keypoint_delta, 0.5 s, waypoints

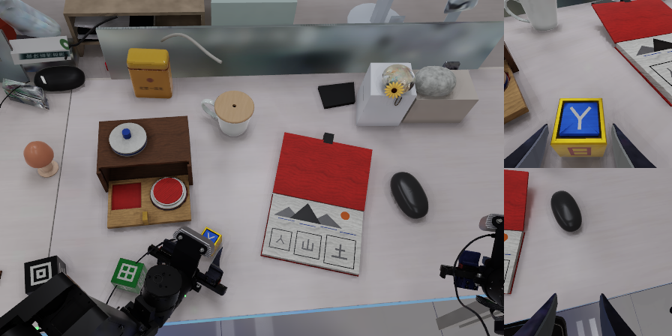R 431 695 233, 10 77 64, 99 0 -15, 39. L -36 847 303, 45 37 81, 87 0 -49, 60. Camera 865, 6 86 50, 100 -7 0

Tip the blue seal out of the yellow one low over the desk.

R500499501496502500504502498 L500501499449495530554495472
